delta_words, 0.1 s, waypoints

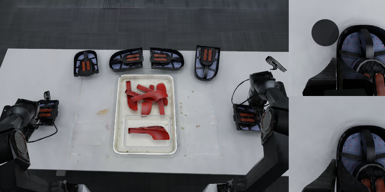R 454 809 339, 34 94 -2, -5 -1 -100, 2. L -474 811 258, -39 92 4, 5 -2 100, 2. Camera 856, -1 90 43, 100 2 0

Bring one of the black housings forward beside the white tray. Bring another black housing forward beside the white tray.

R right 0 tipaway 0 close 2 L right 0 tipaway 0 close 2
